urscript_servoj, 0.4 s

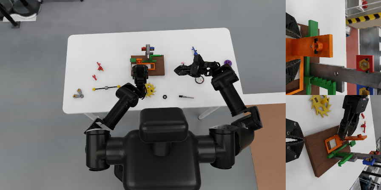R joints -24 -44 28 -90 -19 20 57, 499 -154 95, 24 78 -58, 95 -31 -2, 0. L joints -16 17 -38 -98 40 29 46, 562 74 48, 86 1 -51, 1 -100 -1, 44. Camera -24 57 1250, 30 0 -95, -2 -100 -1
servoj([-0.4186, -0.7732, 0.4851, -1.5685, -0.3363, 0.3550, 1.0021]) # right
rq_move(255) # right
servoj([-0.2752, 0.2966, -0.6663, -1.7142, 0.7009, 0.5093, 0.8024]) # left
rq_move(138) # left

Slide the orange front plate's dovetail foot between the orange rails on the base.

servoj([-0.3170, 0.2499, -0.7298, -1.6640, 0.7123, 0.4807, 0.8505]) # left
rq_move(137) # left
